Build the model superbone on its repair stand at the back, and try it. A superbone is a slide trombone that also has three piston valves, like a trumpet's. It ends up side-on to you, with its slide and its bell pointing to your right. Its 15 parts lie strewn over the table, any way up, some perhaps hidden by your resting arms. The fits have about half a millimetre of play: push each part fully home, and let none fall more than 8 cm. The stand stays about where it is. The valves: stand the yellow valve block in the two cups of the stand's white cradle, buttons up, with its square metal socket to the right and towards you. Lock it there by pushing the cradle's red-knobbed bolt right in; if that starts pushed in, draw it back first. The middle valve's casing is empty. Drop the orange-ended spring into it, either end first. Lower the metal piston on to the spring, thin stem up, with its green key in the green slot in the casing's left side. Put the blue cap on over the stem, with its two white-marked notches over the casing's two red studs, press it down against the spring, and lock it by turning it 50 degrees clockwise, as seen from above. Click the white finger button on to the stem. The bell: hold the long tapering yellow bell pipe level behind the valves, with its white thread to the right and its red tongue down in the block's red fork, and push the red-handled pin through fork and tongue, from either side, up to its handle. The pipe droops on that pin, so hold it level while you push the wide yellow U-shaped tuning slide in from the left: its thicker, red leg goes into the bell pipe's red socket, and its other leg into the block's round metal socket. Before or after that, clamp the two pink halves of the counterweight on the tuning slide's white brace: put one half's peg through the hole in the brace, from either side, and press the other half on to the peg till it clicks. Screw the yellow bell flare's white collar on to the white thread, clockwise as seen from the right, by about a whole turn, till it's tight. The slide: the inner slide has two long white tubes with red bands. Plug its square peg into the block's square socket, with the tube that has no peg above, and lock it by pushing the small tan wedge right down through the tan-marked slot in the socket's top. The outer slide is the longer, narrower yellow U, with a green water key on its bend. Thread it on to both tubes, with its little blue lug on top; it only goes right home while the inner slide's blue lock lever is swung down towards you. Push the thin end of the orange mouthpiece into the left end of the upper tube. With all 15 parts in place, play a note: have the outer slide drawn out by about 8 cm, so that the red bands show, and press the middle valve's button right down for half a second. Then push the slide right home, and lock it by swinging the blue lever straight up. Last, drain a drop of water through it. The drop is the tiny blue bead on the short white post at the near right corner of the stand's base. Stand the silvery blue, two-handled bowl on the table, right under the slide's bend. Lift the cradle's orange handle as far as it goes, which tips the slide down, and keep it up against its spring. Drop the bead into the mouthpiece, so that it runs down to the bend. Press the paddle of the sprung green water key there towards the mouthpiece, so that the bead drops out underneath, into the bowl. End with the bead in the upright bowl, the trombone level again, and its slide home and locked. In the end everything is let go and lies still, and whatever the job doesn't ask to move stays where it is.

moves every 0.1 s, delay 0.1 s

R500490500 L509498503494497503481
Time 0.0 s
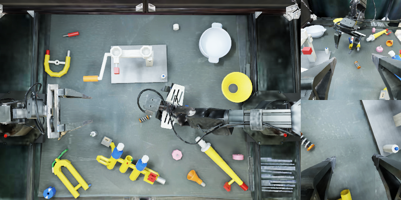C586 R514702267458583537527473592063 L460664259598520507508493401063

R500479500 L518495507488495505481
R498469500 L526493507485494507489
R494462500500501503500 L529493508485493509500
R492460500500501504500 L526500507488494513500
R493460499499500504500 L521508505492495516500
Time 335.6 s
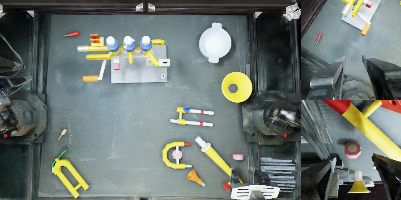C586 R587701203497589546400500494062 L421640280547581534557501418028

L503502504
L503502504
R498494508498506504500 L503502504
R496487515496512508500 L503502504
R495481522495516510500 L503502504
R495480525495517511500 L503501503
R495479526495517511500 L502500502
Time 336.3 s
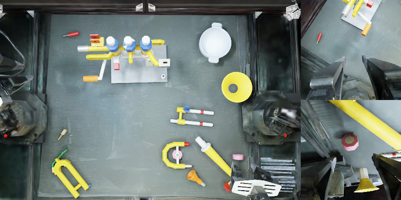C586 R586695209495591541401489512062 L422641281546582534557501418028

R496480527495518511500
R496480528495518511500
R495480527495518512500
R495480527495518512500
R495480527495519511500
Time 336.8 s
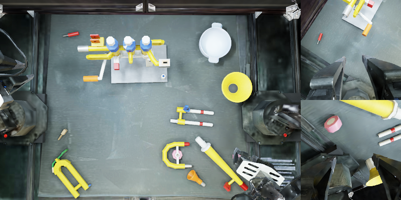C586 R584685221489593534412475540062 L422641281546582534558502418028

R495480527495519511500
R495480527495519511500
R495481527496518511500
R495481526496518511500
R495481526496519511500
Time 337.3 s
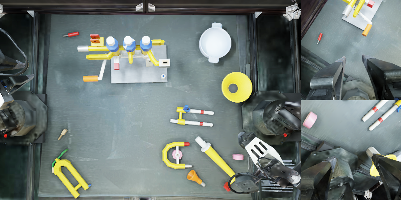C586 R582675232481594529432466566062 L422641281546582534558502418028

R495480526496519511500
R494480526496519511500
R493480526495519511500
R493479525495519512500
R492477524495519512500
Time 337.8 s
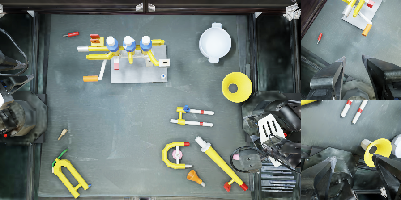C586 R580668243475593527457464583062 L422641281546582534558502418028

R491476524495519512500
R491476524495519512500
R490475525495519512500
R490475524495519512500
R490475525495519512500
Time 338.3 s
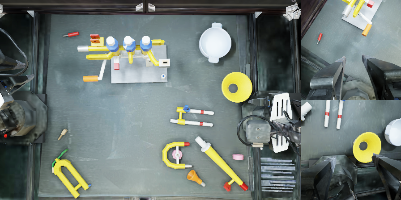C586 R578658255466590528494468595062 L422641281546582534558502418028

R490474524495518513500
R489474525494518513500
R489474525494518513500
R489474525495518512500
R489475525495517512500
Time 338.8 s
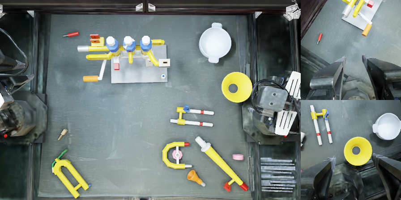C586 R576648266459586531527479594062 L422641281546582534558502418028

R490478522496515511500
R490481521496514509500
R490484516497510507500
R491487514497507505500
R492490512498505504500
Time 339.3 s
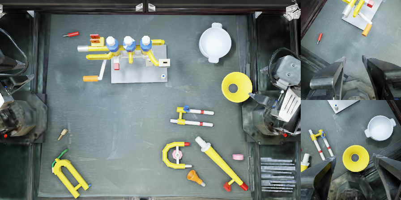C586 R575641273454582534546489588062 L422641281546582534558502418028

R492492510499505503500
R492493507499503502500
R492494506499502502500
R493495506
R494496507499502501500
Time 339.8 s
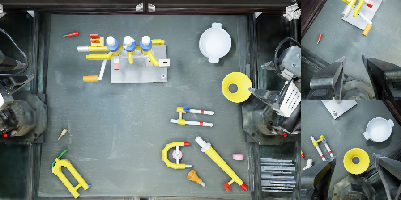C586 R574639275453581536552493585062 L422641281546582534558502418028

R493496506
R493496504
R494497503
R494497503
R494498503
R494498503
R494498503
R494498503
R494498504
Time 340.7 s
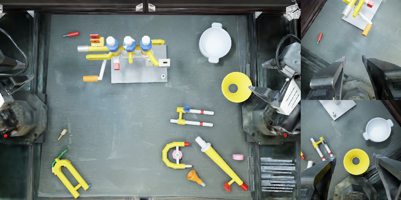C586 R574639276453581536553493584062 L422641281546582534558502418028

R495497503
R497498502
R498499501
R498499501
R498499501
R498499501
hold
R498499501
R498499501
R498499501
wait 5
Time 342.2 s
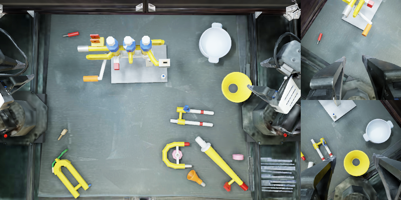C586 R573638277453581536553493584062 L422641281546582534558502418028

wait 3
R501507492502494496500
R503512483504488493500
R504519474505483489500
R506523471505482488500
R508524471505482487500
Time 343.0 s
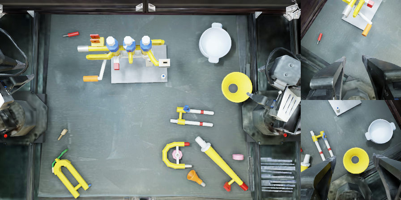C586 R573641271454582533540486591062 L422641281546582534558502418028

R509524473506482487500
R509524474506482487500
R509524475507482487500
R509524475507482487500
R509524475507482486500
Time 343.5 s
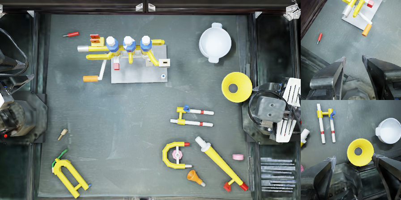C586 R575649259460587528509473596062 L422641281546582534558502418028

R509525476507482486500
R509524476508483487500
R509524476508483487500
R508524476508482487500
R508524478508483487500
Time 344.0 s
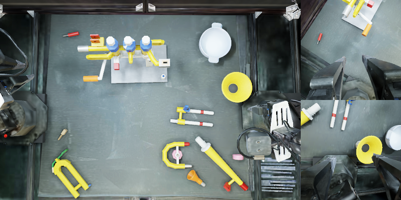C586 R577658245469591526473465589062 L422641281546582534558502418028

R509524478508483487500
R509523477508482487500
R510523477508481487500
R509522477508481487500
R509522477508482488500
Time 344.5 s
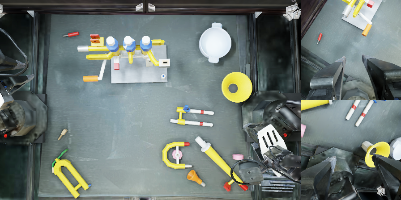C586 R580667233478593529443464574062 L422641281546582534558502418028

R509522478508482488500
R508521478507481488500
R508520477507481488500
R507519476506482489500
R507518475506482489500
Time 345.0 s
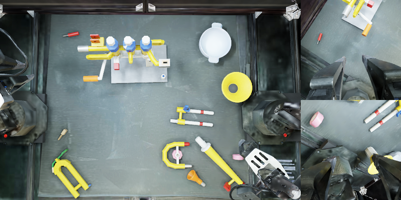C586 R582677223486593534419470550062 L422641281546582534558502418028

R507517475506481489500
R507516475506481489500
R507516475506482489500
R506516475505482489500
R506516475505482489500
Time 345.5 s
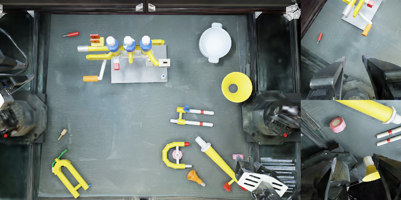C586 R585685211493591540404482523062 L422641281546582534558502418028

R507515476505482489500
R508515477505482489500
R506513481504485491500
R506512485504487493500
R504511494503491496500
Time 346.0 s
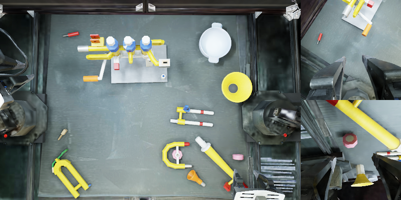C586 R586694201496589546400497498062 L422641281546582534558502418028

R504510501501495498500
R503506504
R503505507
R503505510
R503505511
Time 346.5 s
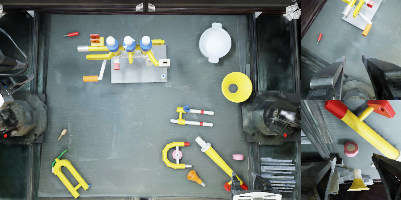C586 R587698199496589545400498494062 L422641281546582534558502418028

R503502510
R503502511
R502503512
R502503512
R502502511
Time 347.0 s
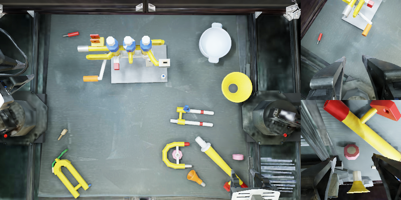C586 R587700201496589545400499493062 L422641281546582534558502418028

R502500510
R502499509
R502498508
R502497508
R502498509
R502497508
R502497508
R502497508
R502497508
R502497508
R502497508
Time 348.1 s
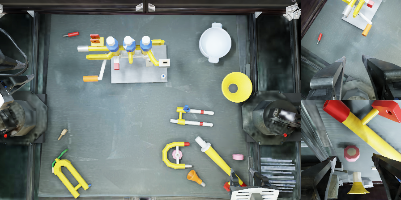C586 R587702201496589546400499493062 L422641281546582534558502418028

R501497506
R500497504
R500498502
R500498501
R500498501
R500498501
R500498501
R500498501
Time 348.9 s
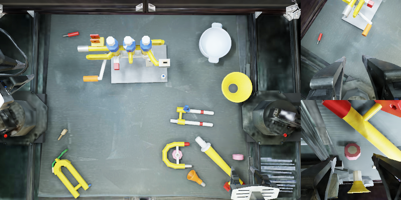C586 R588701203496588546400499493062 L422641281546582534558502418028

hold
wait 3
L499500501
hold
hold
hold
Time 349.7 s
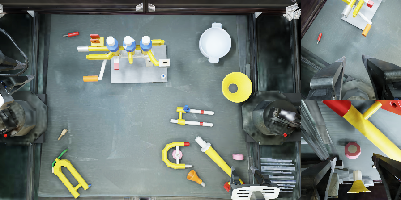C586 R588701203496589546400499493062 L422641281546582534557502418028

hold
hold
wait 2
R498493507498505503500
R497487514497511506500
R495482520495515509500
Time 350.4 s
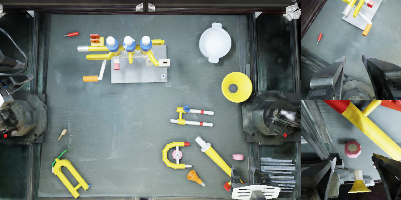C586 R587699205495589545400496499062 L422641281546582534558502418028

R495481523495517511500
R496481524495517511500
R496480525495518511500
R495480525495518511500
R495481525495518511500
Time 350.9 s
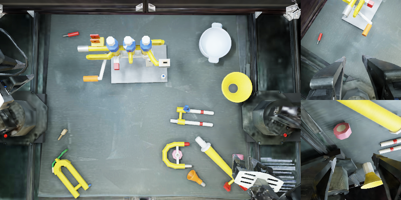C586 R585689216491592538405480526062 L422641281546582534558502418028

R495481524495518511500
R495481524495517511500
R495481524495518511500
R495481524496518511500
R495481524496518511500
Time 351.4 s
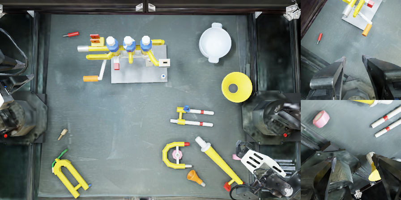C586 R583680226485593532421469553062 L422641281546582534558502418028

R494481524495518511500
R494481524495518511500
R494481524495518510500
R494481524496518510500
R494480524496519511500
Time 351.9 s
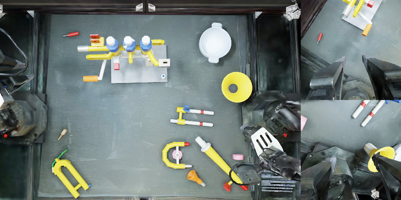C586 R581671238478593528444464574062 L422641281546582534558502418028

R493480523496519511500
R492478522495518511500
R491477522495518511500
R491476522494519512500
R491476522494519512500
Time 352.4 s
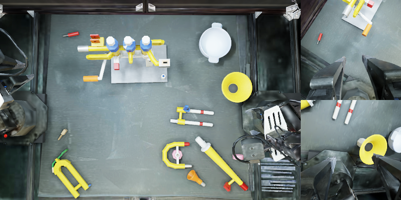C586 R580663249471591528473464589062 L422641281546582534558502418028

R490475522494518512500
R489475522495518512500
R489475522495518512500
R489475522494517512500
R489475523494517512500
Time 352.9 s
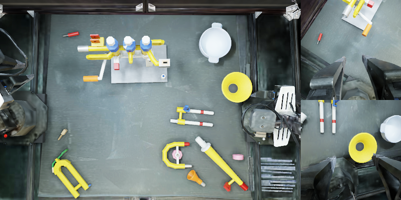C586 R578655259463588529505471595062 L422641281546582534558502418028

R489474524494518512500
R489474524494518512500
R488475523495517512500
R489476522495516511500
R489478519496513510500
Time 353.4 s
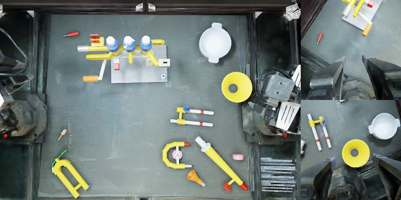C586 R576645269457584533535482592062 L422641281546582534558502418028

R489481518496512508500
R489485515497509506500
R490488513497507505500
R491490511498505504500
R491491510498504503500
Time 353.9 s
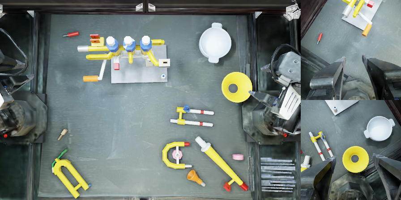C586 R575641274454582535548490587062 L422641281546582534558502418028

R491492508499503502500
R492493506499502502500
R492494505
R493495506499502502500
R493495505
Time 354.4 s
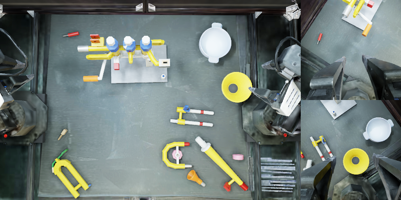C586 R574639276453581536553493585062 L422641281546582534558502418028

R493496504
R493496504
R493496504
R493496504
R493496504
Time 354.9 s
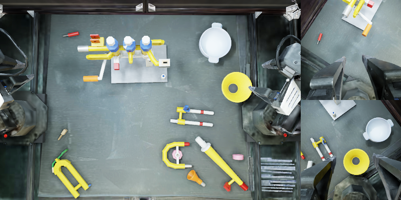C586 R574639276453581536553493584062 L422641281546582534558502418028

R493496504
R493496504
R493496504
R493496503
R495497503
R495497502
R495497502
R495498502
R496498502
R496498502
R496498502
R496498502
R496498502
R496498502
R496498502
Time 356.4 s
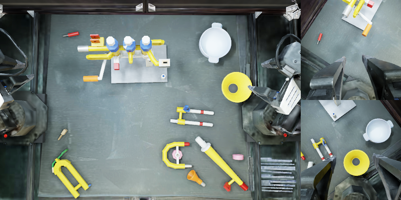C586 R573638276453580536553494584062 L422641281546582534558502418028

R496499502
R497498502
R497498501
R497499501
R499505493502494496500
R500511484503488492500
R501517475504483489500
R503522472505482488500
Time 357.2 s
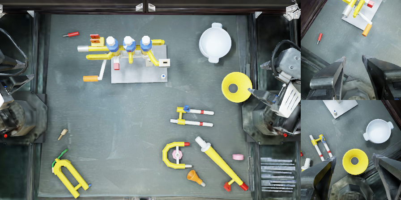C586 R573640272454582534543487589062 L422641281546582534558502418028

R504522472506481488500
R505522473506481487500
R506523474506481486500
R506523474507482487500
R505523474507482487500
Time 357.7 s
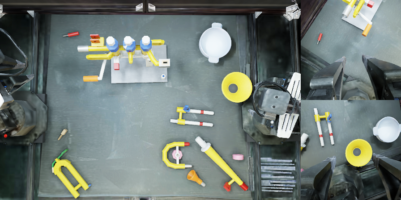C586 R576649260459587529513474596062 L422641281546582534558502418028

R505523474507481487500
R505523475507482486500
R505523474508482486500
R505523474508482487500
R506523474508481487500
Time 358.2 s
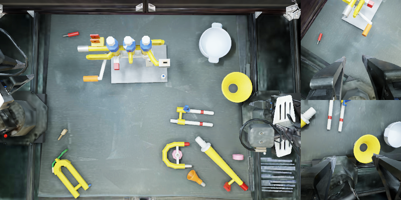C586 R578657248467591527480466592062 L422641281546582534558502418028

R506522475508482487500
R506522475508482487500
R507522474508482487500
R507522474508481487500
R506522474507481487500
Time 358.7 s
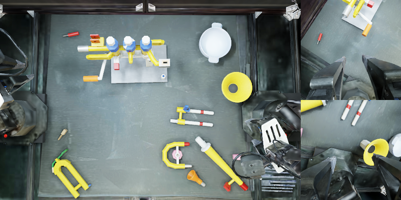C586 R580665237476593528450463578062 L422641281546582534558502418028

R507523475508481487500
R507522475507481488500
R507522474507480488500
R507521474507481488500
R506519474507481488500
